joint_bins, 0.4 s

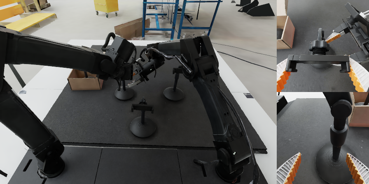R joints 29 142 118 -55 -57 -69, 411 55 108, -23 81 -54, 97 21 -11, 71. L joints -41 85 55 -14 -34 -27, 353 90 197, 81 1 -59, 0 -100 -2, 73. Camera -207 -4 561, 76 2 -65, 2 -100 0

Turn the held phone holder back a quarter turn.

121 97 85 159 134 153 236 128 124 133 124 128 129 163
